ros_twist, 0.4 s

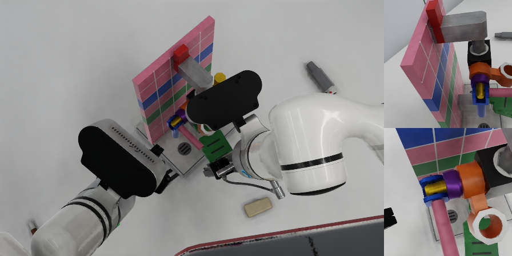R 306 -40 121, 29 9 -95, 35 -94 2, 58. L 317 76 172, 57 -39 -73, -70 -69 -18, 0. Camera 100 55 831, 35 -6 -93, -16 -99 0

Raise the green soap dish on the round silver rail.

right_twist: {linear: {x: 0.029, y: 0.009, z: -0.020}, angular: {x: 0.00, y: 0.00, z: 0.00}}
right_gripper: {position: 0.059}
left_twist: {linear: {x: 0.000, y: 0.000, z: 0.000}, angular: {x: 0.00, y: 0.00, z: 0.00}}
left_gripper: {position: 0.000}
